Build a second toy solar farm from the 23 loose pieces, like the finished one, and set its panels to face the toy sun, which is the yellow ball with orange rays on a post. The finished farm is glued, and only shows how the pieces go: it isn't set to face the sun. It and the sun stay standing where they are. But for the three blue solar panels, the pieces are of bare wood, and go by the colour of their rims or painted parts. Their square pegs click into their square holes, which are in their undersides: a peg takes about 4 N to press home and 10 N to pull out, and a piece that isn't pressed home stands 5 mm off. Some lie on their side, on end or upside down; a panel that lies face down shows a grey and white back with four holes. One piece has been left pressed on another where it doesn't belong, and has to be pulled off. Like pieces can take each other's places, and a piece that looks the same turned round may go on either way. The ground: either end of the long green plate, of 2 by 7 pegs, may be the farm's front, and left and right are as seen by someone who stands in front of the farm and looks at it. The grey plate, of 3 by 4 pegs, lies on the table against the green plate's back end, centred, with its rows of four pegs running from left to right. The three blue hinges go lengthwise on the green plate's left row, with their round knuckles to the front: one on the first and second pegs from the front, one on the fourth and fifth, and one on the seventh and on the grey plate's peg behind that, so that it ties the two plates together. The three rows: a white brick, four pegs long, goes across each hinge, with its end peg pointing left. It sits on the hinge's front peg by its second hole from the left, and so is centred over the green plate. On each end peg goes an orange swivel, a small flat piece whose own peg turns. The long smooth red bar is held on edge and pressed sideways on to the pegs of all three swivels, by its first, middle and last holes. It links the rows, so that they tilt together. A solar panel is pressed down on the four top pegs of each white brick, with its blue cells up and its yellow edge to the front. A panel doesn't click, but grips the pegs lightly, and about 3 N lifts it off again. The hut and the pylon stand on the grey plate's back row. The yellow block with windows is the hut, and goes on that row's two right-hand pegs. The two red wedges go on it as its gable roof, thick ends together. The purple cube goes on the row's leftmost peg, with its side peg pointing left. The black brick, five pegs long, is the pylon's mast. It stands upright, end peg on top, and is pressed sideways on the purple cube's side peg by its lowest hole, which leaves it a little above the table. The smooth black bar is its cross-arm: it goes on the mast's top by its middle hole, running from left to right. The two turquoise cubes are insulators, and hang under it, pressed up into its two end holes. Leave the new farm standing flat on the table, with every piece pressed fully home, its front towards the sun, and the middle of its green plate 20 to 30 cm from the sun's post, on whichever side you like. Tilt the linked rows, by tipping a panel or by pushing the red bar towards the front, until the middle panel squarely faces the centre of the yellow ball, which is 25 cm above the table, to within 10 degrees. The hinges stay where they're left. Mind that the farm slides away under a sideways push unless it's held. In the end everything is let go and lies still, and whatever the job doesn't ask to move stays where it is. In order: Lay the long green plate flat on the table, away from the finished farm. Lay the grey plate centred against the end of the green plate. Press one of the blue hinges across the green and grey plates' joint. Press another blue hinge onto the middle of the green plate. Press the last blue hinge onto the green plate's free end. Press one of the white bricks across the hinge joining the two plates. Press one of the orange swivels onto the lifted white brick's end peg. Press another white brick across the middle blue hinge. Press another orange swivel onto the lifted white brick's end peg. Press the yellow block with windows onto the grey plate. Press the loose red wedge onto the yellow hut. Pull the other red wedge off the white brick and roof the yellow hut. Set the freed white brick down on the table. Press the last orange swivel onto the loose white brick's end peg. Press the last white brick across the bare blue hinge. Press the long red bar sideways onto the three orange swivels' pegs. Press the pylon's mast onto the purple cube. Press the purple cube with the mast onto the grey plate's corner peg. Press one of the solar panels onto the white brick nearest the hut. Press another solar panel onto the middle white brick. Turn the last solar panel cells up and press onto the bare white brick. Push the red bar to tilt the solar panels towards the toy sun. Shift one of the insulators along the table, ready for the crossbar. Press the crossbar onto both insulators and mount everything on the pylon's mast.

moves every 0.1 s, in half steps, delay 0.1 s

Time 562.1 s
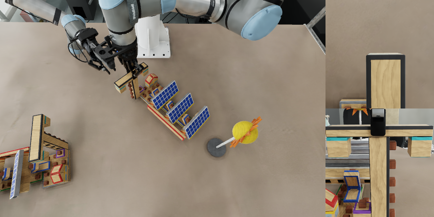C564 R443654374566532432428499430031 L472632352500600500428500569032

hold
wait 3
L500506500
L500512500
L500512500
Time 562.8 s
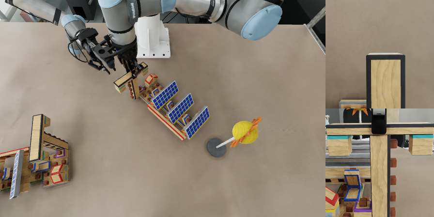C564 R443654374566532432428499430031 L472631352500600500428500569031

L500512500
L503512501500500500514
L503510501500500500511
L504508503500500500511
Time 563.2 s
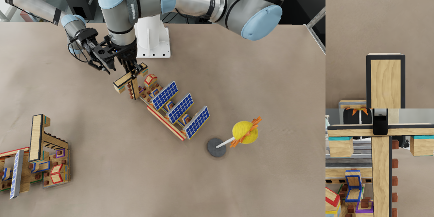C564 R443654374566532432428499430031 L472632351499600500428500569032

L504508503500500500511
L504484503500500500508
L504460503
L503440501498498501500
